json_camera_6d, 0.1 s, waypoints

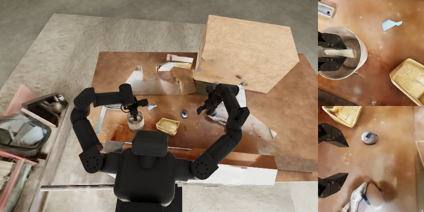R 349 61 1327, -18 50 85, 98 4 19, 73. L -187 96 1315, -3 50 86, 23 84 -49, 20. Camera 1297, 2 -51 -86
{"right": {"position": [0.349, 0.061, 1.327], "rotation": [-0.062, -0.864, 0.500, 0.982, 0.038, 0.187], "gripper": 0.073}, "left": {"position": [-0.187, 0.096, 1.315], "rotation": [0.972, -0.185, 0.142, 0.232, 0.843, -0.485], "gripper": 0.020}}

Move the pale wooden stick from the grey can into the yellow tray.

{"right": {"position": [0.349, 0.061, 1.327], "rotation": [-0.063, -0.864, 0.500, 0.981, 0.038, 0.189], "gripper": 0.074}, "left": {"position": [-0.186, 0.083, 1.294], "rotation": [0.972, -0.189, 0.141, 0.234, 0.844, -0.483], "gripper": 0.000}}
